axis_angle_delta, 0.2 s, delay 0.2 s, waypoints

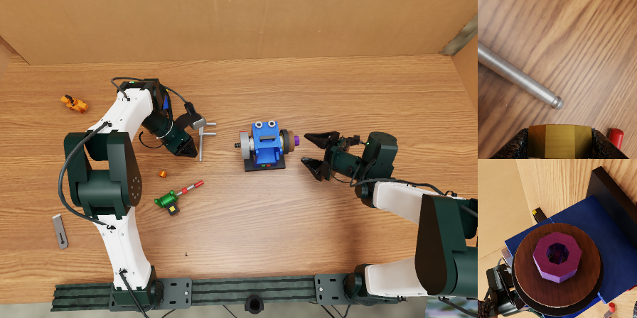R 354 -160 107, 56 74 -36, -51 -3 -86, 72. L 378 166 53, -20 -49 -85, -72 -52 47, 29. Camera 62 39 785, 37 -2 -93, -3 -100 1

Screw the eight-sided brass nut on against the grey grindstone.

right position: 0.0 0.0 0.0; rotation: -0.88 -0.24 -0.41 0.5; gripper: 7.3
left position: -0.2 -6.0 2.5; rotation: -0.78 -0.19 -0.60 23.9; gripper: 0.0
